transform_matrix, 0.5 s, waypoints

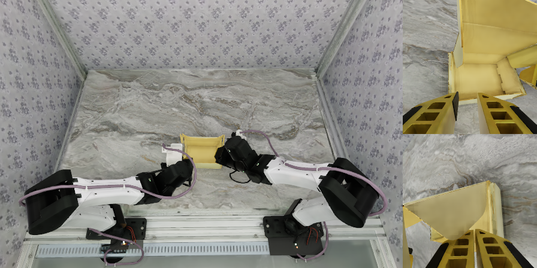R 252 -59 71, 58 45 -68, -7 -81 -59, 0. L 219 70 94, 80 -29 -53, -18 -95 26, 20. Camera -186 15 942, 52 -1 -86, -1 -100 0
right matrix: 0.814 -0.066 0.577 0.252 -0.385 -0.805 0.451 -0.059 0.435 -0.589 -0.681 0.071; gripper: 0.000
left matrix: 0.579 -0.176 0.796 0.219 0.113 -0.949 -0.293 0.070 0.808 0.260 -0.530 0.094; gripper: 0.020

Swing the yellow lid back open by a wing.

right matrix: 0.841 -0.072 0.536 0.242 -0.359 -0.816 0.453 -0.060 0.405 -0.574 -0.712 0.052
left matrix: 0.293 -0.087 0.952 0.238 0.042 -0.994 -0.104 0.080 0.955 0.070 -0.288 0.089; gripper: 0.026
